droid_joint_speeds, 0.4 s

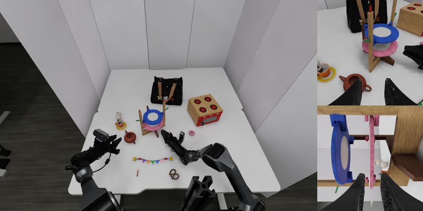R joints 38 138 -68 5 -65 85, 443 64 93, 80 60 0, 0 -1 -100, 19. L joints 39 65 -38 -75 63 107, 303 305 255, 77 -46 -44, -51 -86 -1, 26. Camera -129 78 961, 68 1 -73, 0 -100 -2

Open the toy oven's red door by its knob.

[-0.04, -0.08, 0.04, 0.00, 0.12, -0.14, 0.80, 0.00, 0.00, 0.00, 0.00, 0.00, 0.00, 0.73]
